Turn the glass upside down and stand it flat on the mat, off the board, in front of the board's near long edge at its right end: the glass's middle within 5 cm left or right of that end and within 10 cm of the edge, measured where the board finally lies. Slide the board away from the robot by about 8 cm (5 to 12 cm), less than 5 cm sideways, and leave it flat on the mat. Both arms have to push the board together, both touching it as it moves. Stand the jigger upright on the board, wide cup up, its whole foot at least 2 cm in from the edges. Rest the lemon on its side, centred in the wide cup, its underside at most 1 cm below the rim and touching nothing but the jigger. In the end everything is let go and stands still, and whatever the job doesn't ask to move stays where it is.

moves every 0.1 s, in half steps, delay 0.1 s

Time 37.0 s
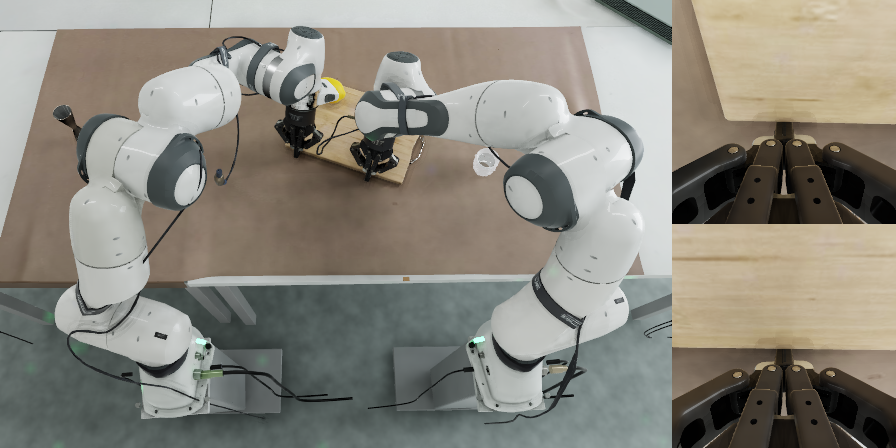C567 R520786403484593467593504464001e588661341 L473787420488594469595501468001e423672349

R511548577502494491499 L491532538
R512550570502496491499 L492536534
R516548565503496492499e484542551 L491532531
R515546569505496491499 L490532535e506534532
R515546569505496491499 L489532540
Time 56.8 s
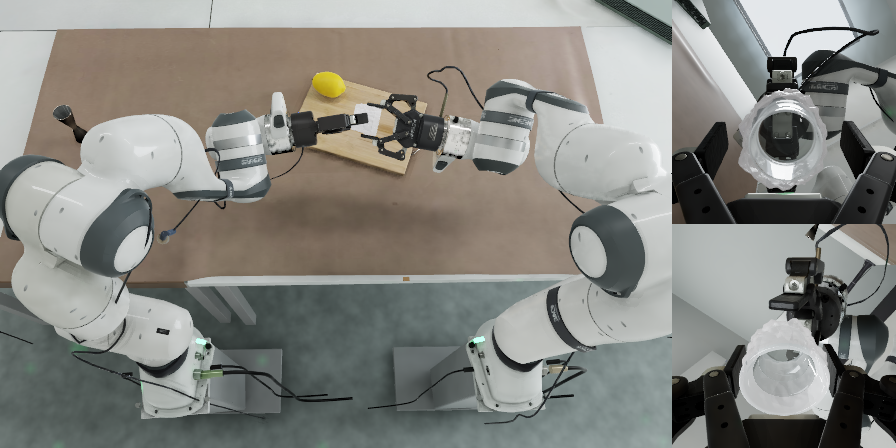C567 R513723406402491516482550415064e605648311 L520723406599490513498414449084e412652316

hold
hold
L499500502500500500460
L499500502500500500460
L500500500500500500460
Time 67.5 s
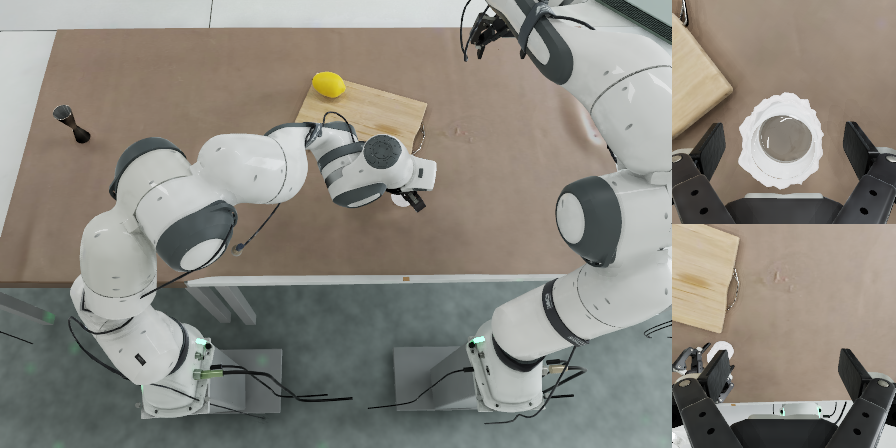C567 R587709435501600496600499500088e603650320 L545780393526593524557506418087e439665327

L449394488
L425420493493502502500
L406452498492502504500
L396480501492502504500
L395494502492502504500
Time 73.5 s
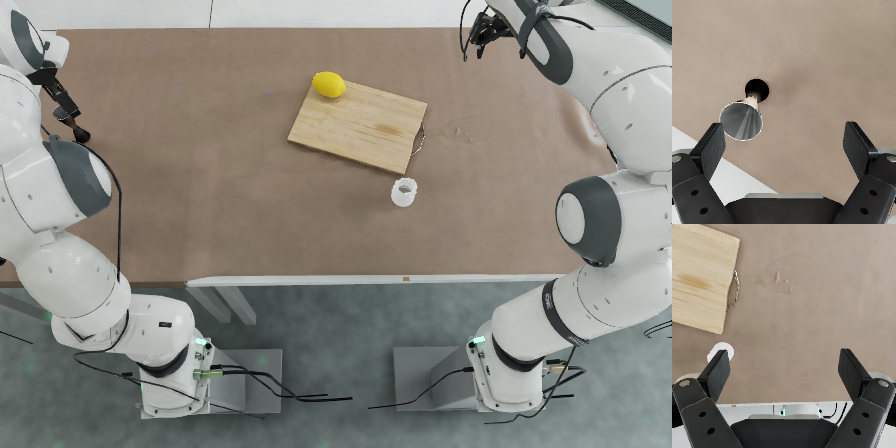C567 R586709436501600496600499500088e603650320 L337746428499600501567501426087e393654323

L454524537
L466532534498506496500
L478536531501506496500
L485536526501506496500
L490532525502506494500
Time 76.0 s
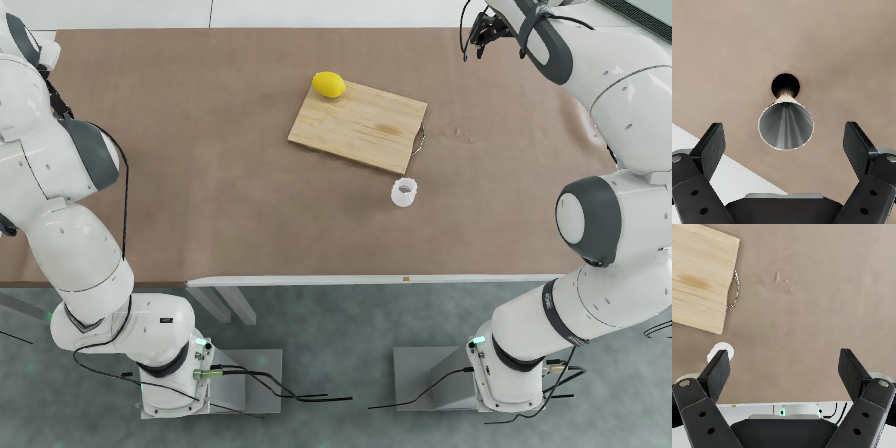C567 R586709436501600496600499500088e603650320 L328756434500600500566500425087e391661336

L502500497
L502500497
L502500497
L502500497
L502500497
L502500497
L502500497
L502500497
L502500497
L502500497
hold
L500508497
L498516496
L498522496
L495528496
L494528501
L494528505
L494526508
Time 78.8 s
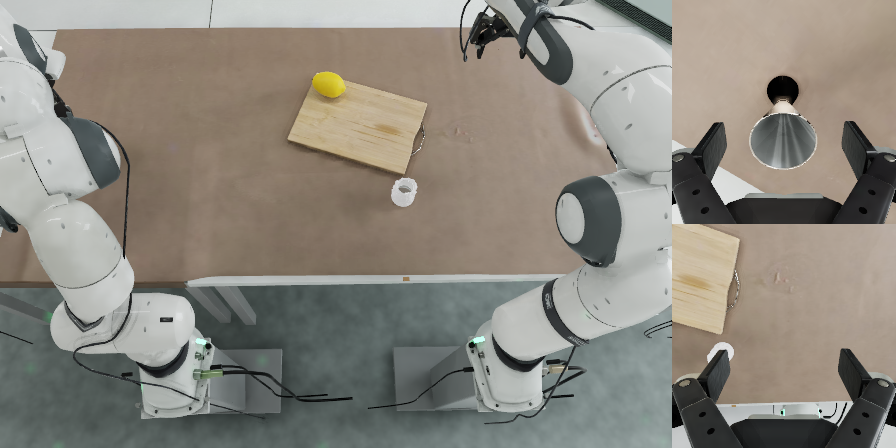C567 R586709436501600496600499500088e603650320 L327764433500600499566499425076e391662338

L500502500500500500460
L500500500500500500460
L500500500500500500460
L500500500500500500460
L500500500500500500460
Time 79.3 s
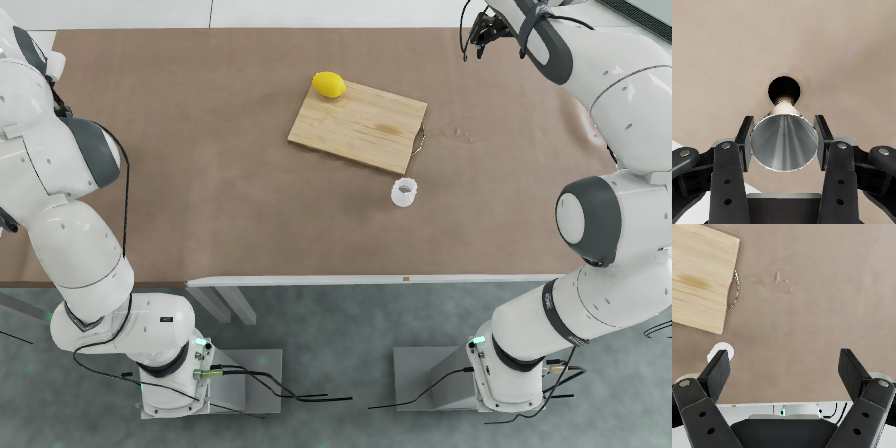C567 R586709436501600496600499500088e603650320 L327764433500600500566500425047e391662338

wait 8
L502474501
L504450501
L529432502500506500490
L554420499500510500490
L580432494497514500490
L593450488496516502490
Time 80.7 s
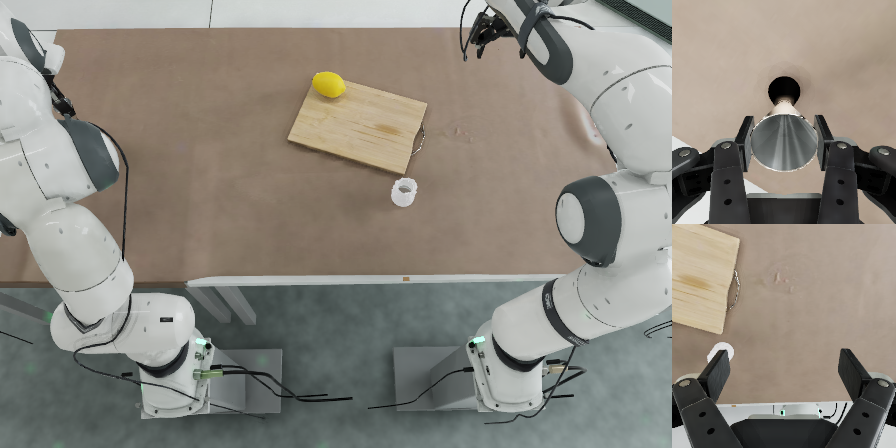C567 R586709436501600496600499500088e603650320 L331758435501600502564501423047e391660335

L599470483495514504490
L601484480493512502490
L600488478495512504490
L597486479495512504490
L594486479496512505490
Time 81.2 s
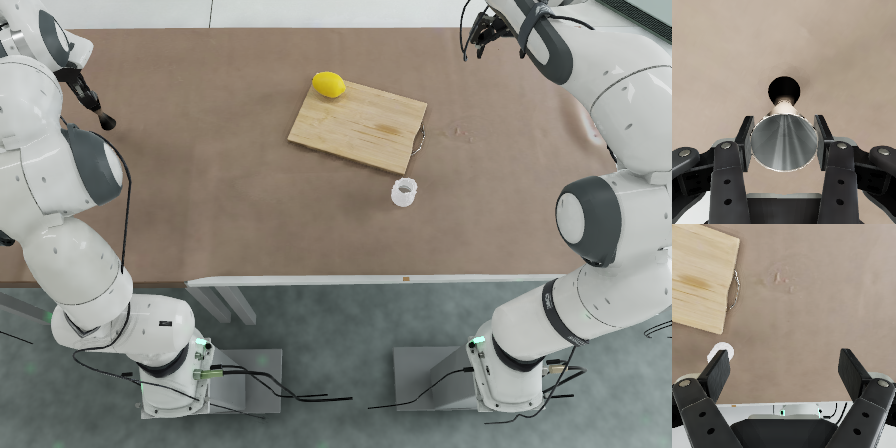C567 R586709436501600496600499500088e603650320 L350754437503600501555500416047e395657330

L593484481498512506490
L590484481498512506490
L589484483500512507490
L588486484500512507490
L589486486500512507490
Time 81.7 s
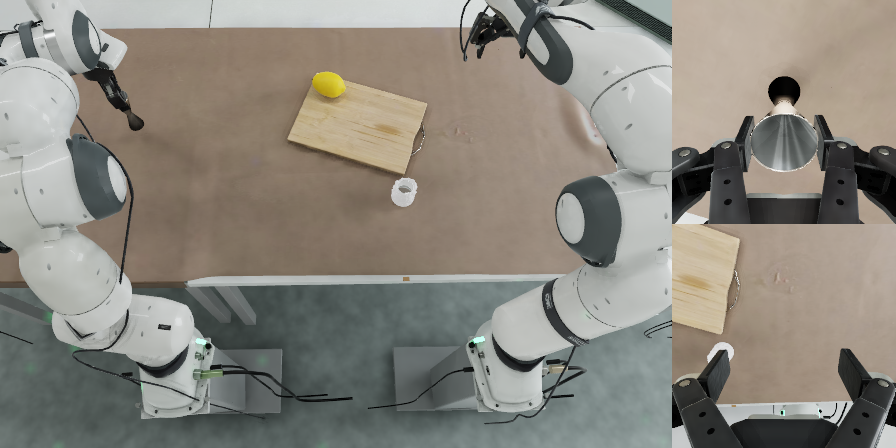C567 R586709436501600496600499500088e603650320 L368753436503600500545499411047e398655325

L588486487500510507490
L587486486500510507490
L585486488500512507490
L585486488500512507490
L583486488501512506490
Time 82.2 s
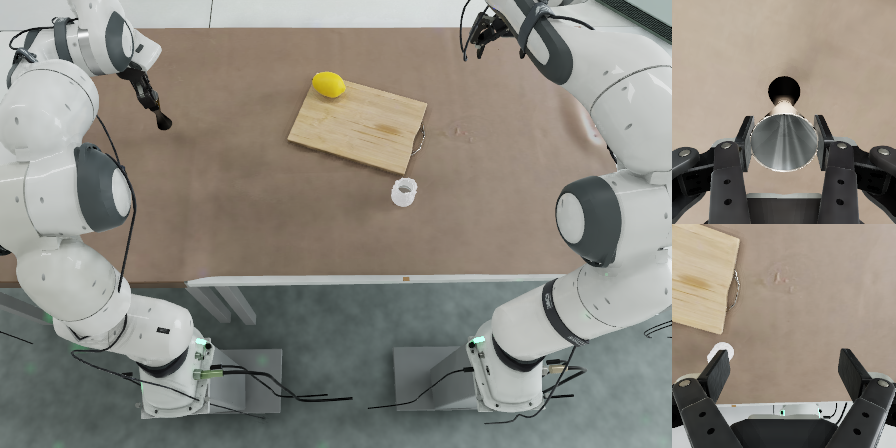C567 R586709436501600496600499500088e603650320 L387753437503600499536498407047e401654323

L583486488500512507490
L583486488501510508490
L581486489501510508490
L583486491501512508490
L581486489502512507490
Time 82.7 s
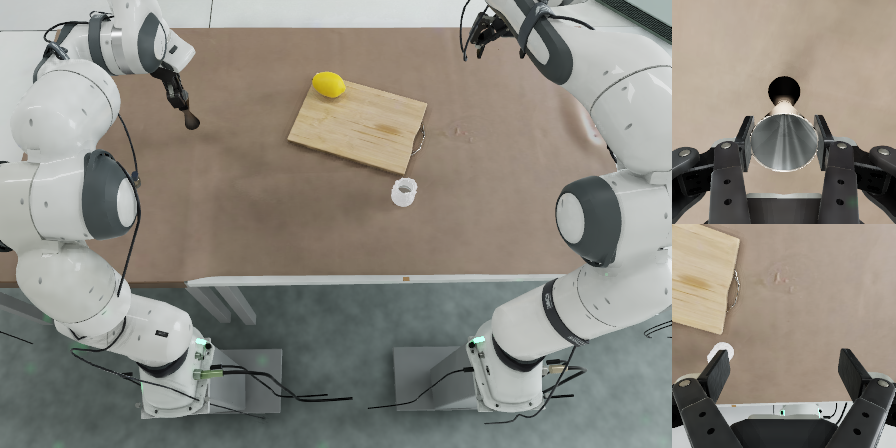C567 R586709436501600496600499500088e603650320 L406752437503600499526498403047e404653322

L580486491502512507490
L580484494502510507490
L581484497501510508490
L581482499501510508490
L580482504501512508490
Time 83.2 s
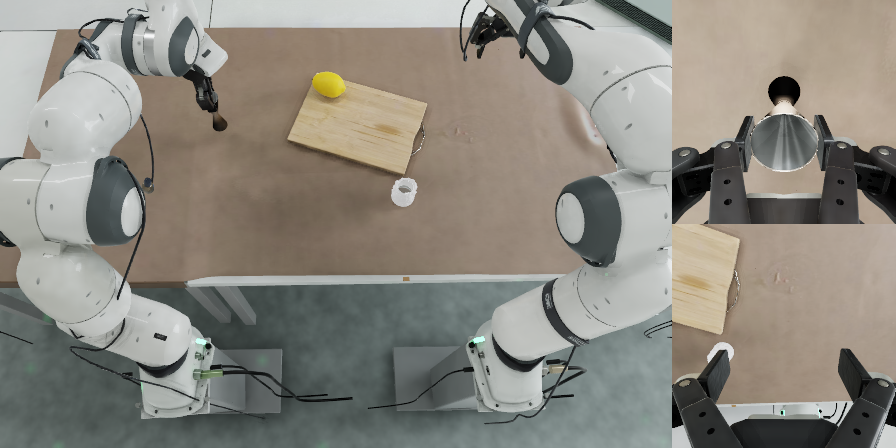C567 R586709436501600496600499500088e603650320 L424752436503600499516499401047e407653322

L581484507501512508490
L580488511501512508490
L581490512498510509490
L580492514498510509490
L583494513498510509490
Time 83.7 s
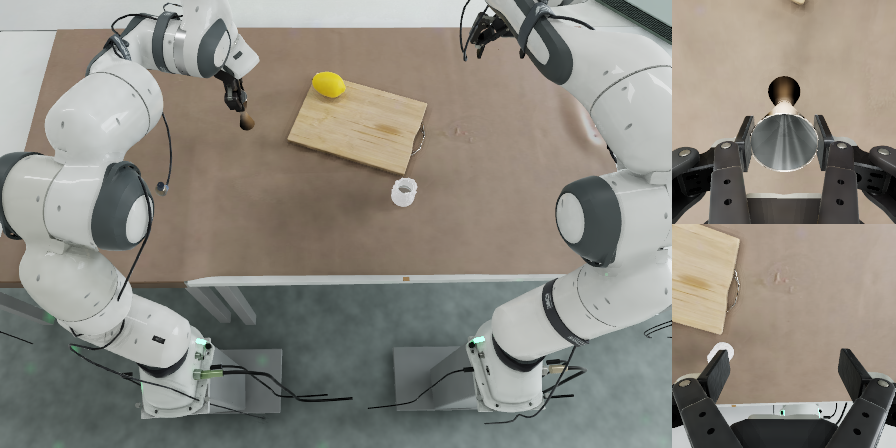C567 R586709436501600496600499500088e603650320 L442750436504600501505501400047e410654323

L583492513497510510490
L583492511497510510490
L584490512497512510490
L583490513499512512490
L583490513499512512490
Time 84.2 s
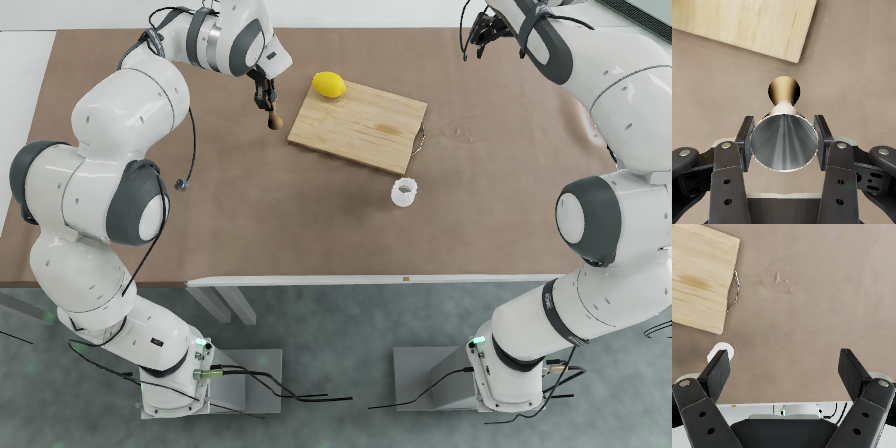C567 R586709436501600496600499500088e603650320 L461750436505600500494500400047e415656327

L583490513500510510490
L583490513500510510490
L582492515500510510490
L582492515499510512490
L585492515499510512490
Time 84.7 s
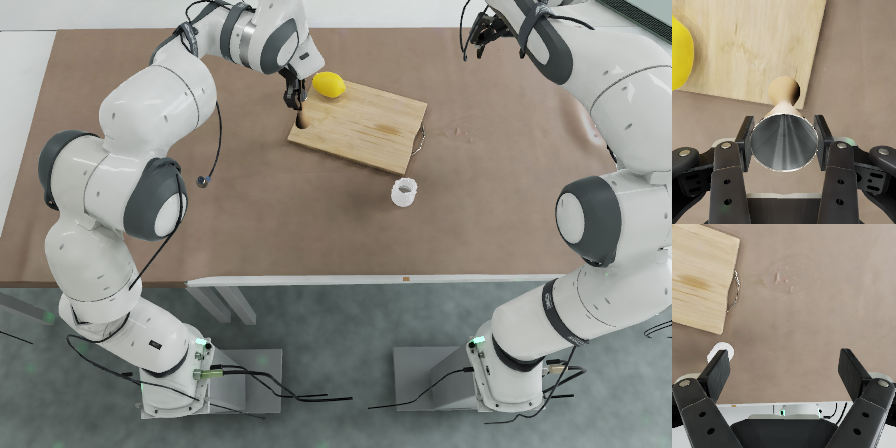C567 R586709436501600496600499500088e603650320 L479749436505600500484501401047e421660332

L586492516500510510490
L588492517501510511490
L582492518501510511490
L581492517501510511490
L569492518501508511490
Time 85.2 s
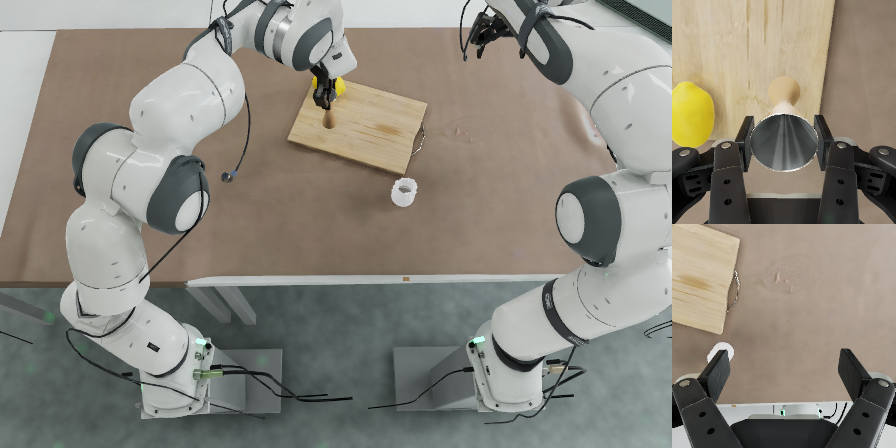C567 R586709436501600496600499500088e603650320 L497749437504600499474500403047e428666338

L561494516501506511490
L548498517501504511490
L536504515503502510490
L525510514503500510490
L516512512503500510490
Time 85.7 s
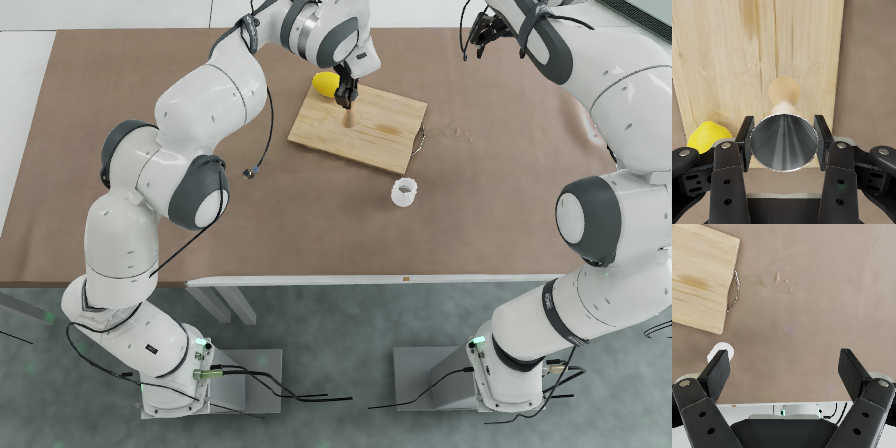C567 R586709436501600496600499500088e603650320 L508750438504600499468500405047e433672343

L508512509503498510490
L504512508503498510490
L500506507503498510490
L498506509503498510490
L498508509503498510490
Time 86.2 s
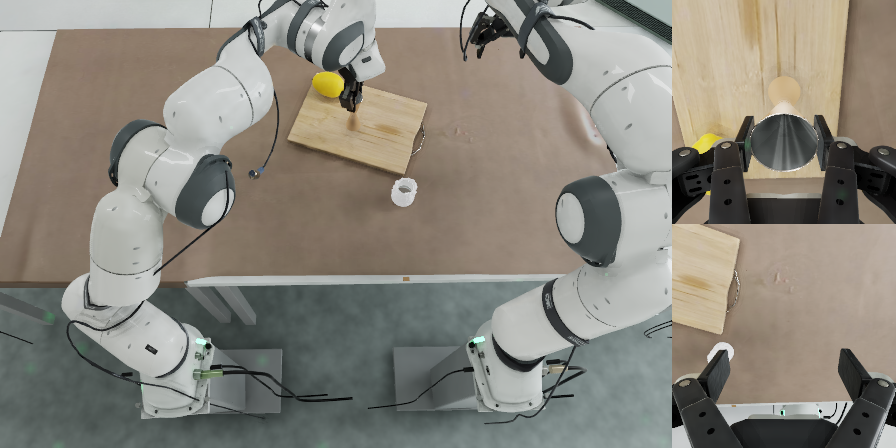C567 R586709436501600496600499500088e603650320 L511753438504600498467499406047e435674345

L498510509504498508490
L498514509505498509490
L497508510505498509490
L497504510505498509490
L498500509505496506490
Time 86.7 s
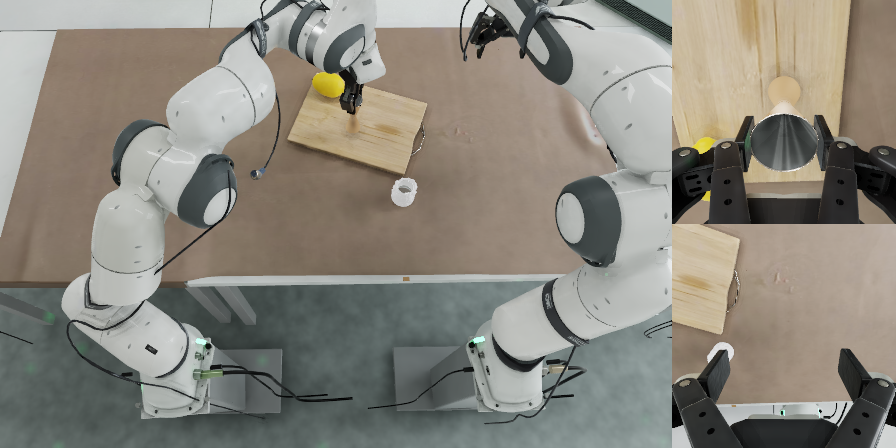C567 R586709436501600496600499500088e603650320 L511755438503600497466498406047e436675345

L498498509505496506490
L498496509505496506490
L498496509505496506490
L500496507505496506490
L501498506504498505490
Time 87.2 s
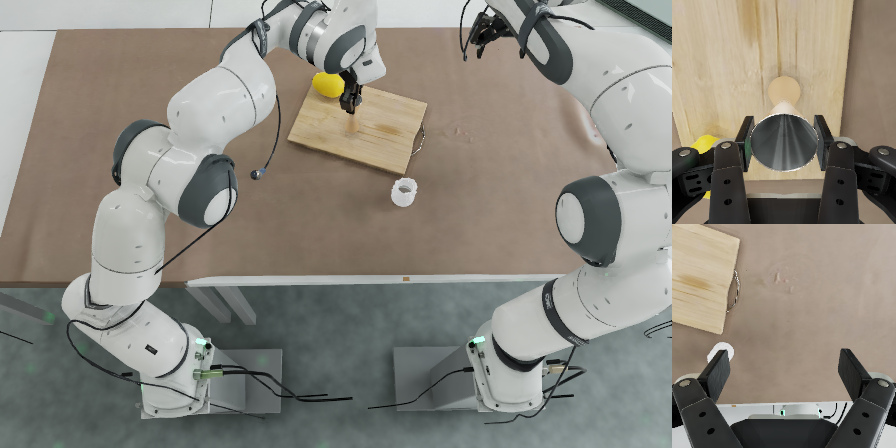C567 R586709436501600496600499500088e603650320 L510755439502600499467499406047e436675345

hold
hold
L496502502
L494500501
L494498498
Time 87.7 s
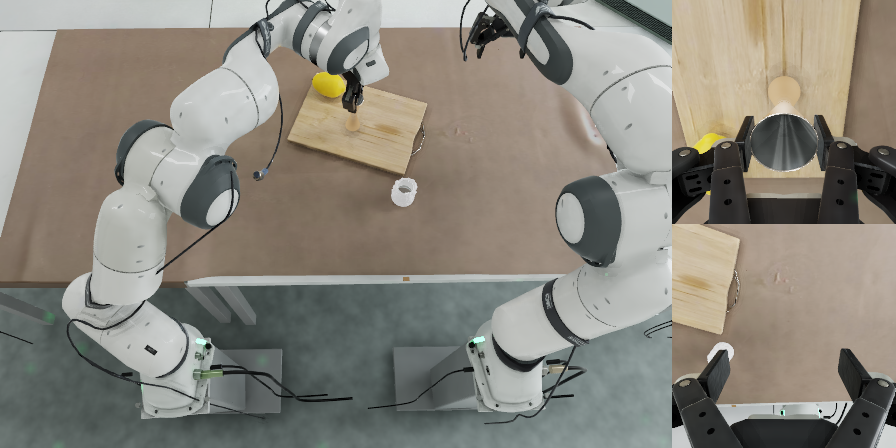C567 R586709436501600496600499500088e603650320 L511755439500600500468500405047e437676345

L495498496
L498498496
L500498497
hold
hold
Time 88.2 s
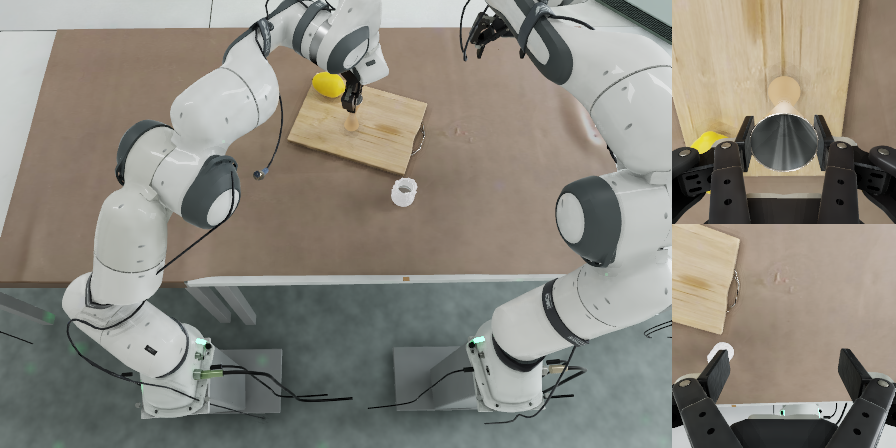C567 R586709436501600496600499500088e603650320 L511755439500600500468500405047e437676346

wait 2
L501506498
L502514497
L502520497
L504524498
L504526498
L503528500
L504526501
L503526502
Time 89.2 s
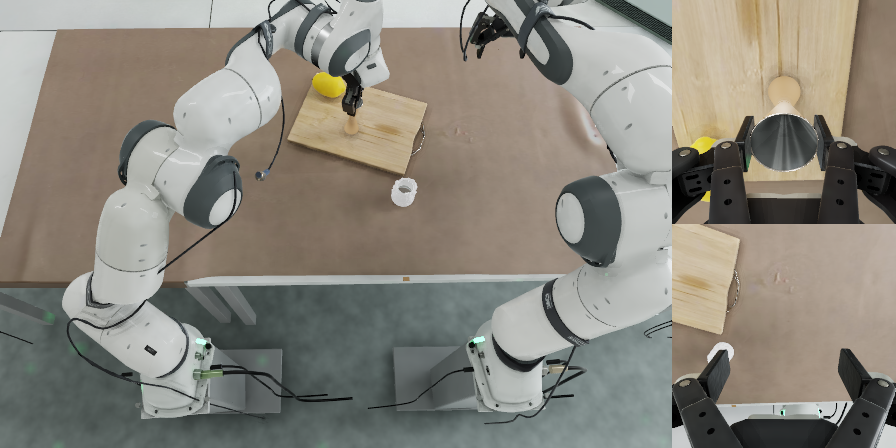C567 R586709436501600496600499500088e603650320 L511758439499600498468498405047e437677346

L503522502
L503516502
L502512501
L502508501
L502508501
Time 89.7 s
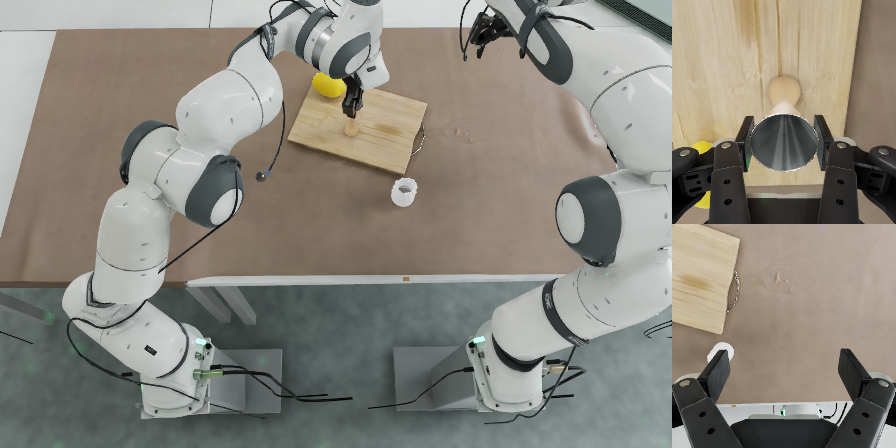C567 R586709436501600496600499500088e603650320 L511760439499600498468498405047e438678347

L502508501
L500506500
hold
L498502496
L496502495
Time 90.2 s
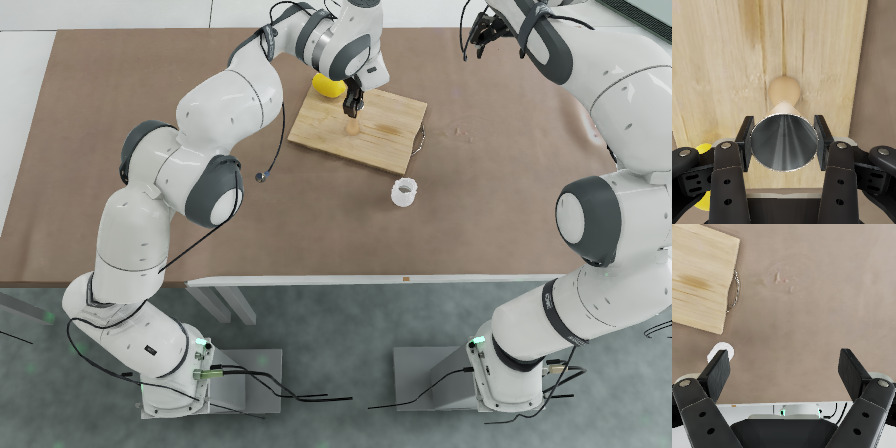C567 R586709436501600496600499500088e603650320 L512761439500600500467500405047e438678346

L496502495500500500540
L498502496500500500540
L497502498500500500540
L498500499500498500531
L500494500500498500518
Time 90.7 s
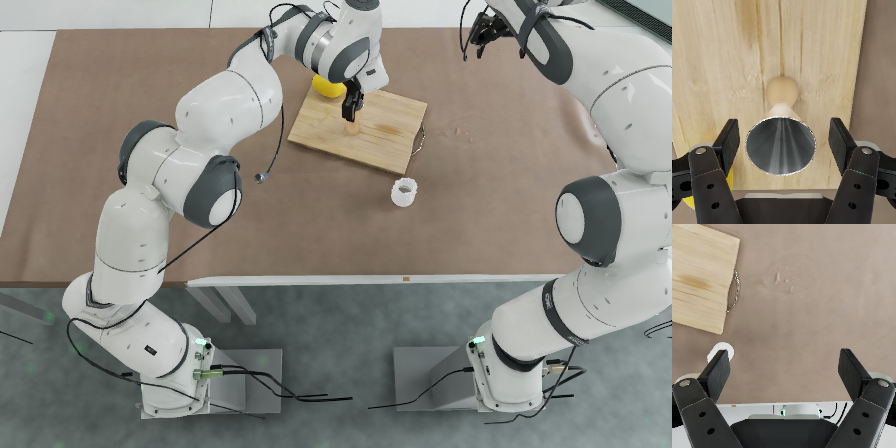C567 R586709436501600496600499500088e603650320 L511762439500600500467500406076e437677346

L500492500500500500505
L500492500
L500496500
hold
hold
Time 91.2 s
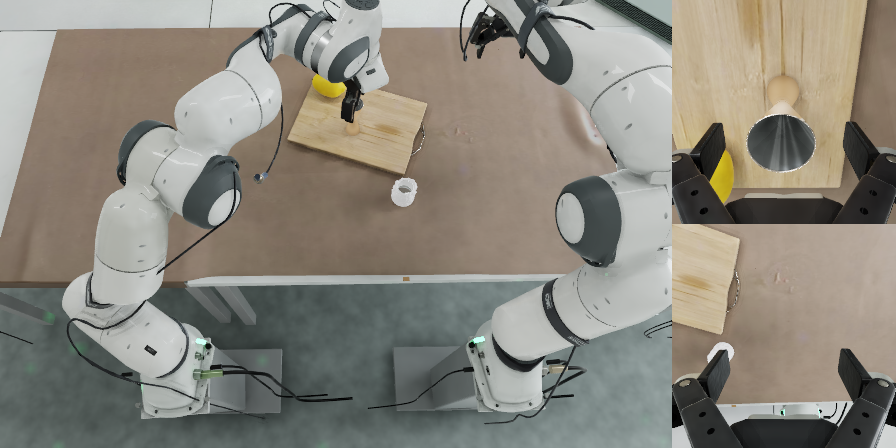C567 R586709436501600496600499500088e603650320 L511761439500600500468500405087e437677346

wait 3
L500478500
L500454500
L492428517
L484410533501500498500
L470432558505500496500
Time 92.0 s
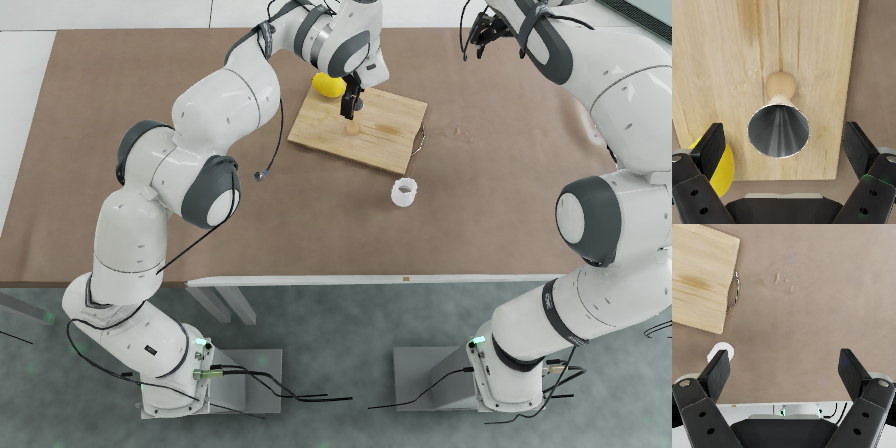C567 R586709436501600496600499500088e603650320 L510756439499600500468500405087e437676346

L463462575505502496500
L458492584505504496500
L457510588504506495500
L462520592504506495500
L467522596506506495500
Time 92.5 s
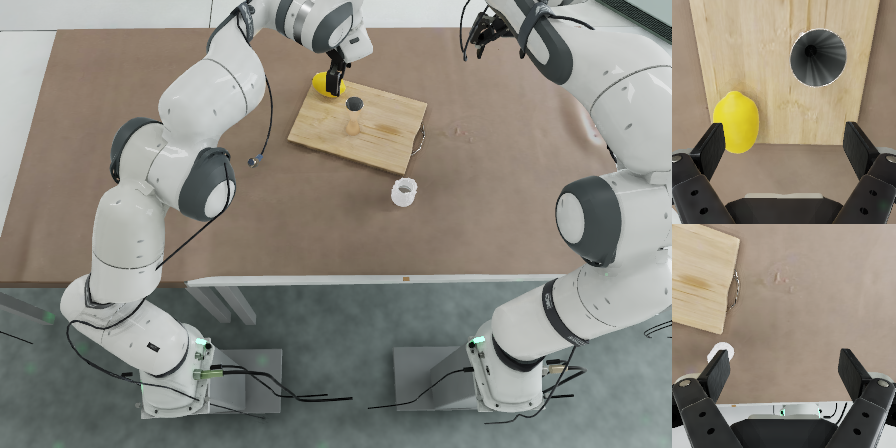C567 R586709436501600496600499500088e603650320 L501748451501600503469503405087e434678349

L473530590506506495500
L480536585506506495500
L488542574506506495500
L497546563506506495500
L504544551507504498500
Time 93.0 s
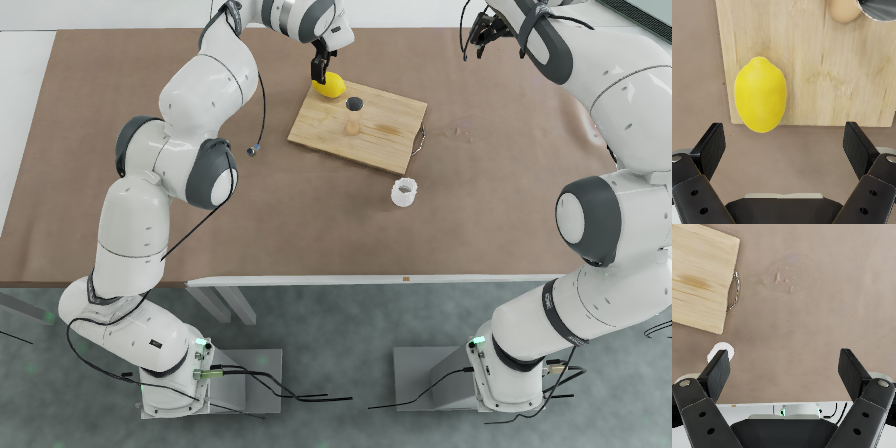C567 R586709436501600496600499500088e603650320 L493754463502600505469505405087e432684356

L509542540507504498500
L510534533507506498500
L511530529505506496500
L508526526504506498500
L507524523504504498500
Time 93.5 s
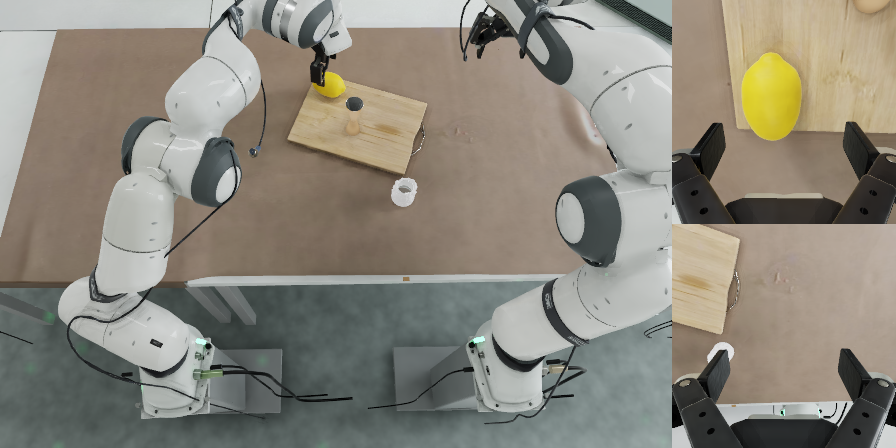C567 R586709436501600496600499500088e603650320 L493761467503600505469506405087e433688358

L509522522504504498500
L509522522505504496500
L509522522507504498500
L508524519504504498500
L508520516504504498500
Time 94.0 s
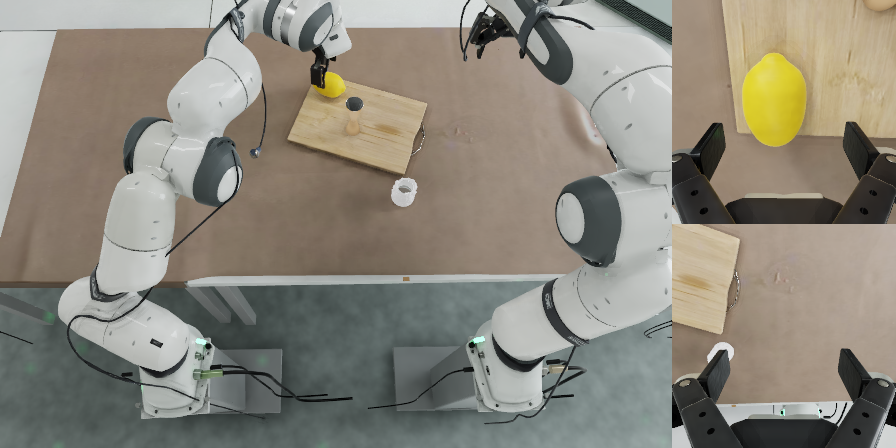C567 R586709436501600496600499500088e603650320 L493764468503600506469506405087e433690359

L506516515504504498500
L506510515504504498500
L505508514504504498500
L505506514504504498500
L505506514504504498500
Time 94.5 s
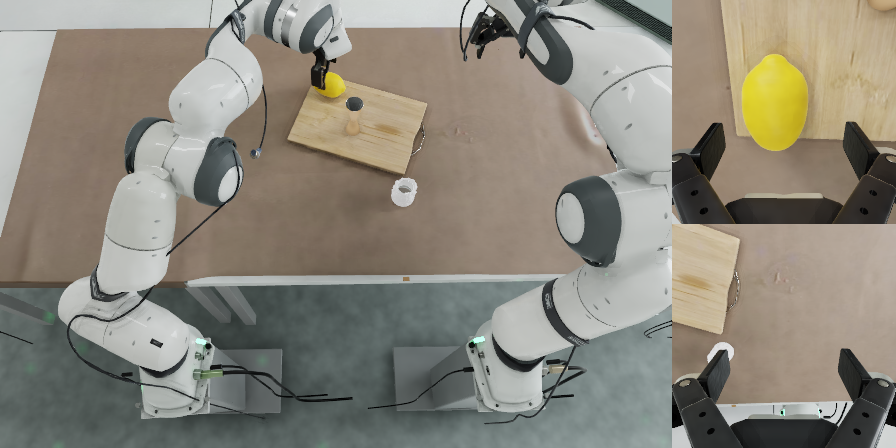C567 R586709436501600496600499500088e603650320 L493766468503600506469507405087e433690359

L504506511
L504506508
L505504504
L504500501
L504498501
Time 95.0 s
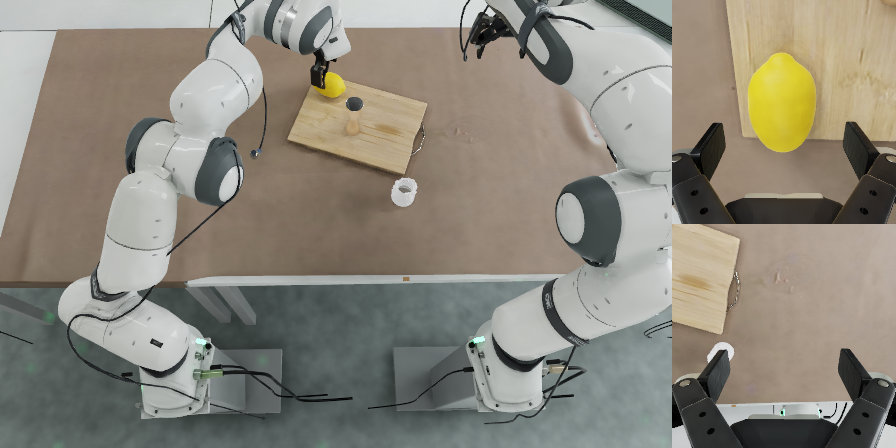C567 R586709436501600496600499500088e603650320 L493767470504600507467508406087e433691360

L504496501
L506496499
L504496498
L503498500
hold
hold
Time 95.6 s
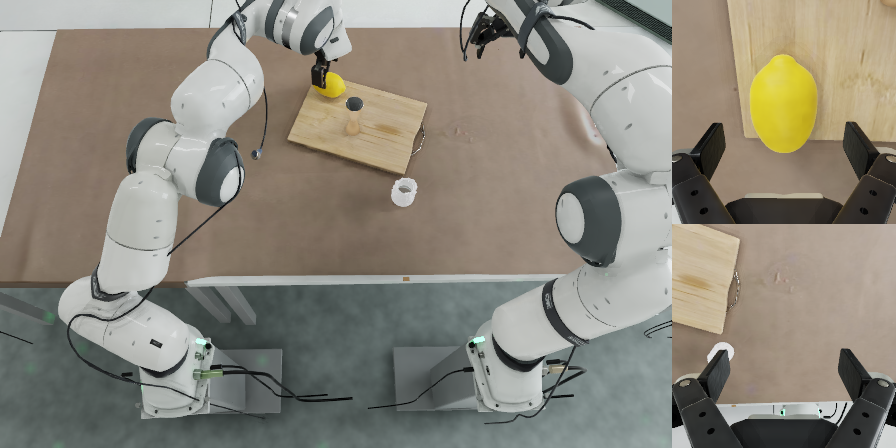C567 R586709436501600496600499500088e603650320 L494766470504600508467509406087e433691360

hold
hold
hold
L502518501
L502534501499498502500
L502544504
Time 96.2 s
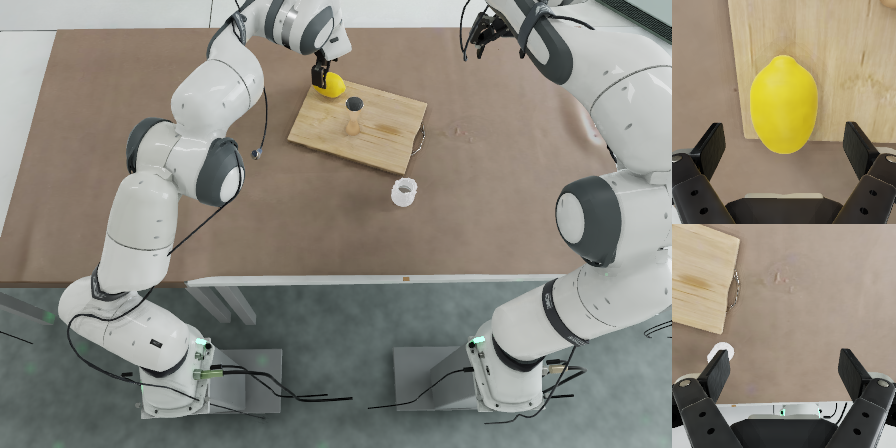C567 R586709436501600496600499500088e603650320 L494767470504600507467508406087e434692360

L505548506
L505540509
L505534509
L504524508
L502520507
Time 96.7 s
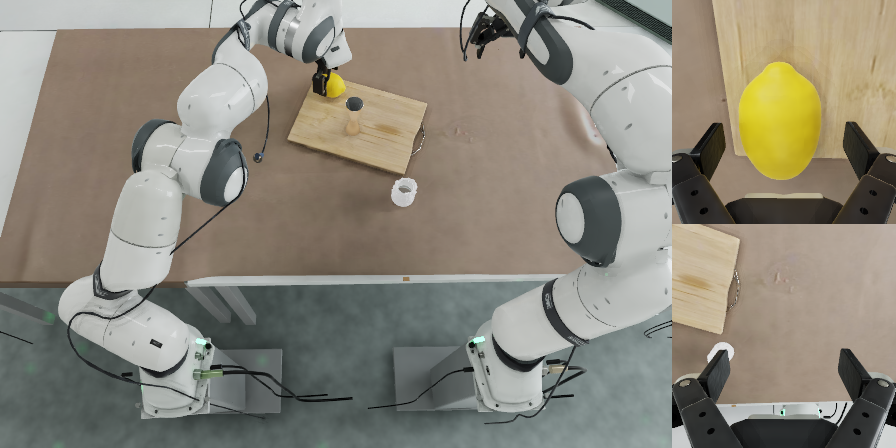C567 R586709436501600496600499500088e603650320 L494776470504600506467507406087e434695361

L502510507
L501510506
L501512506
L501516506
L501520506
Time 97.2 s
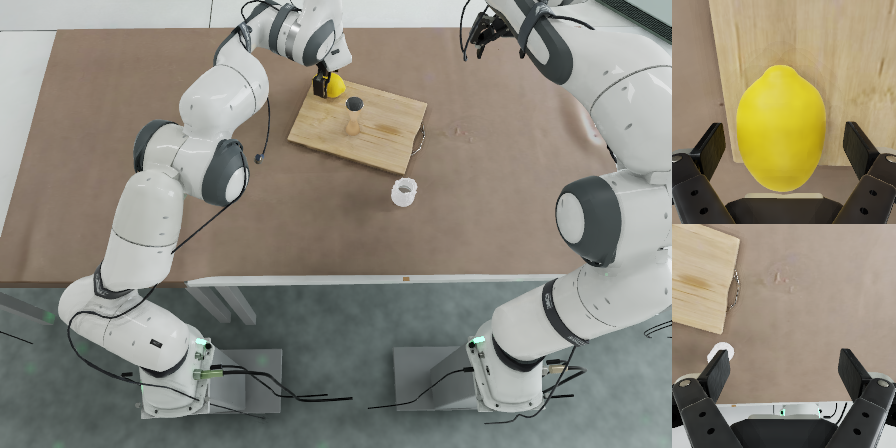C567 R586709436501600496600499500088e603650320 L494778471504600506467507406087e435696362

L501516506
L501510506
L500504503
L500500503
L500498503503498500460
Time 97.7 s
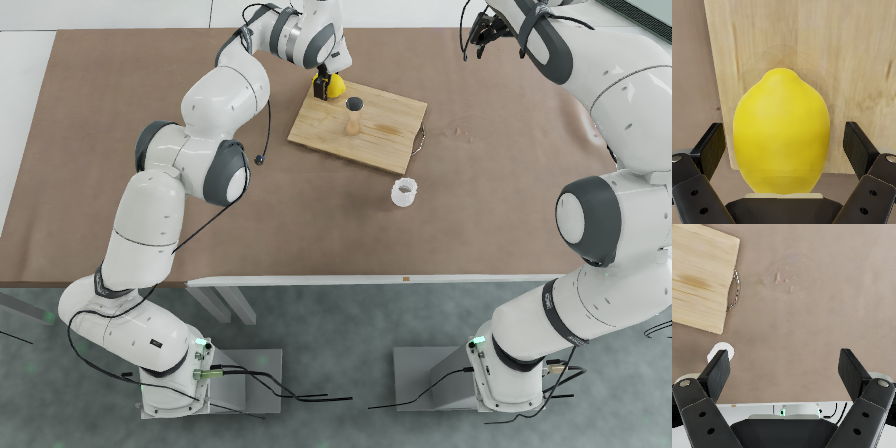C567 R586709436501600496600499500088e603650320 L494780471504600506467507406087e435697362

L500500503503498500460
L499500502503498500460
L497500500502498501460
L497502498502498501460
L497502498502498501460
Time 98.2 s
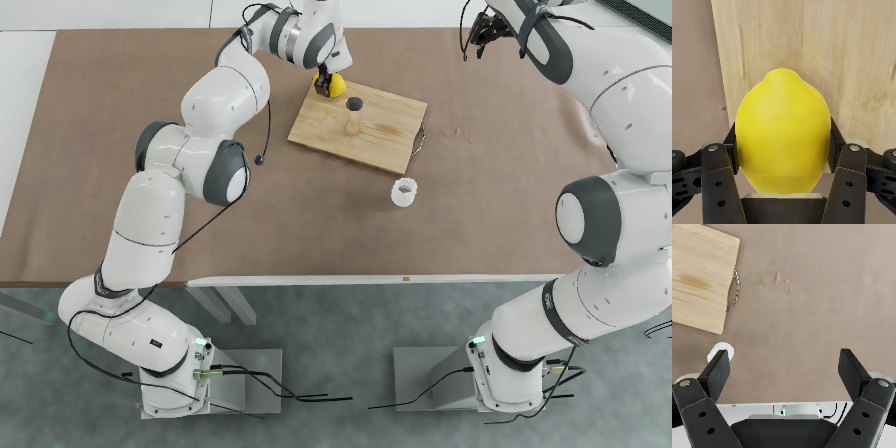C567 R586709436501600496600499500088e603650320 L495780472505600507467508406059e435697362

L497502498502498501460
L495500496
L495500496
L495500496
L495500496
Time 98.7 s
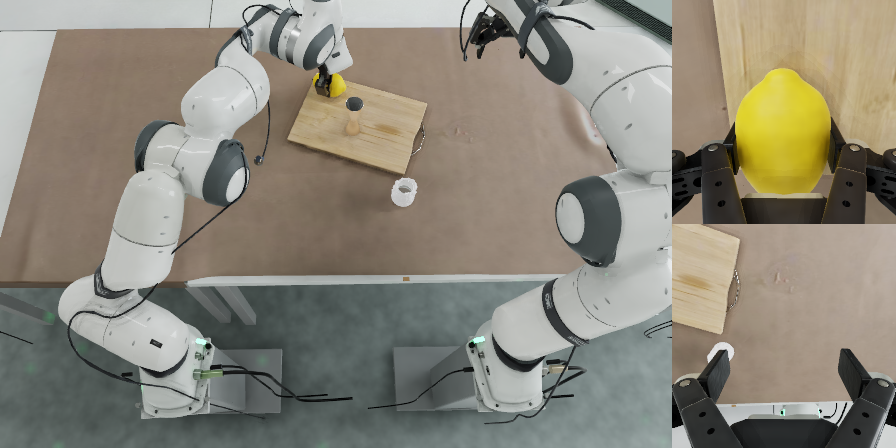C567 R586709436501600496600499500088e603650320 L495780472505600508468509406059e435696362

L495500496
L495500496
L497500498
hold
hold
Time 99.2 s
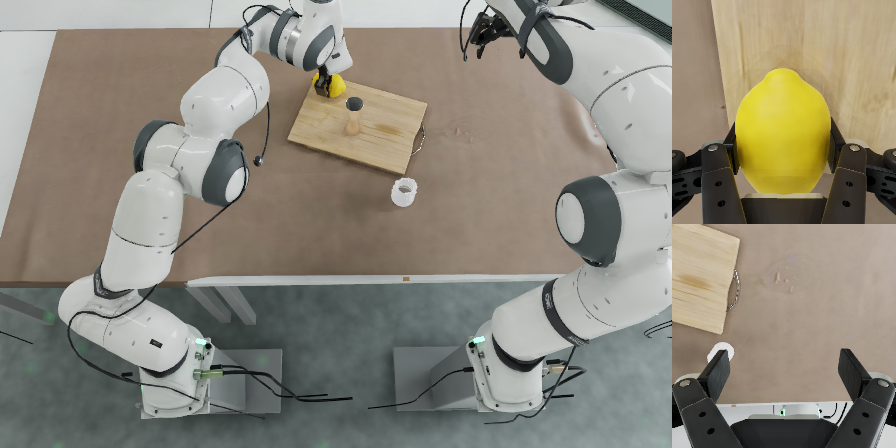C567 R586709436501600496600499500088e603650320 L495780471504600508468509406059e434695362

L498476499
L498452499
L501408496
L505368494
L518346476
L529344459
L540374442
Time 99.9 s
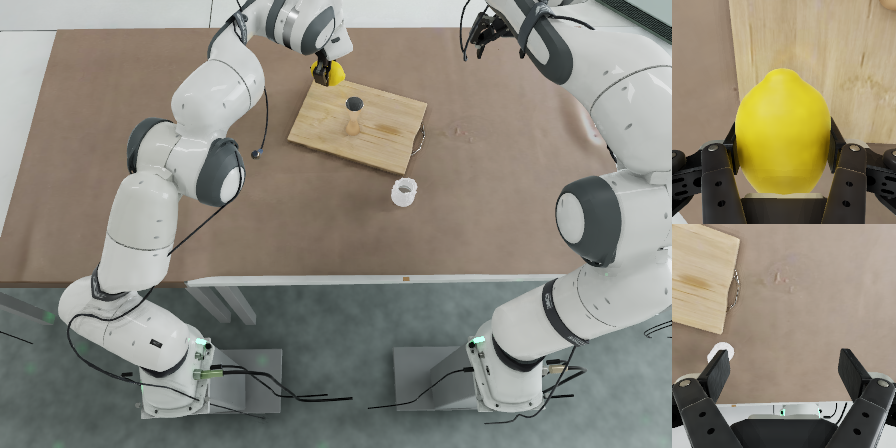C567 R586709436501600496600499500088e603650320 L494763469503600508468509405059e434690359

L547404433
L549436424
L545456419
L541466418
L538466421
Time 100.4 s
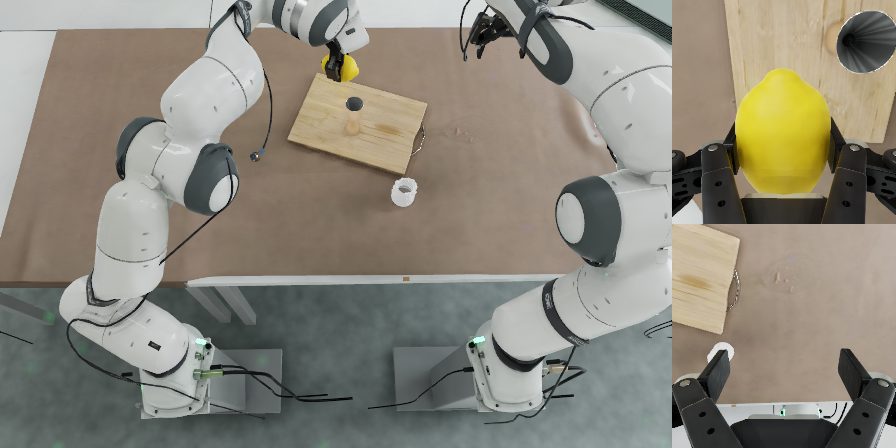C567 R586709436501600496600499500088e603650320 L503747457504600508469509405059e434680351

L532468432
L530468442
L527474455
L525480464
L524488473
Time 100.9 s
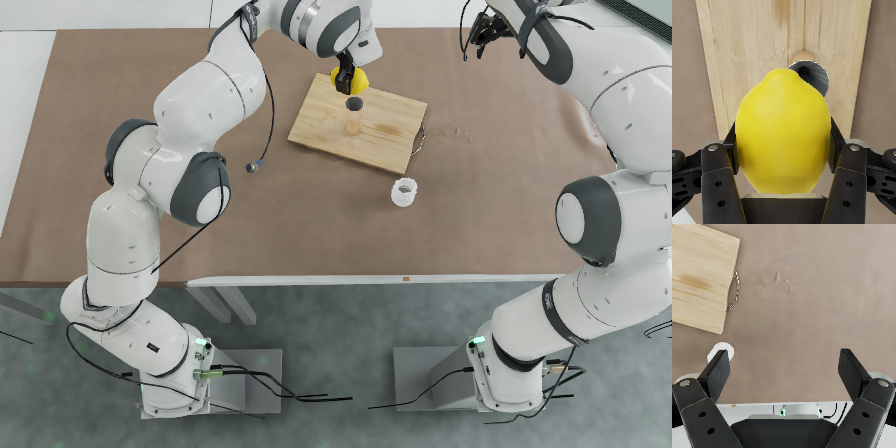C567 R586709436501600496600499500088e603650320 L508743444503600507468507405059e433673345

L521496479
L518502486
L516506489
L514506495
L512506497
